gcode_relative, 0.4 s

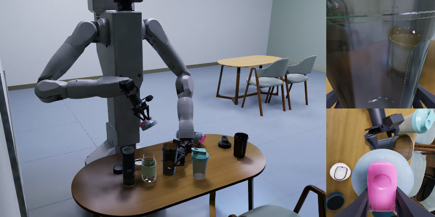R 417 -26 300, 41 33 -85, 86 18 48, 32. L 553 50 71, 50 -86 -3, -86 -50 0, 78. Base. Head 0 64. Camera 1845 -675 932, -83 44 -34, 47 88 0

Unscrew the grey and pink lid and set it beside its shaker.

T1 G91 G1 X-8.2 Y17.2 Z-17.8 A-6.4 B5.1 C2.7 S0.0
T2 G91 G1 X11.7 Y1.9 Z7.8 A-0.7 B-1.3 C0.2 S90.0
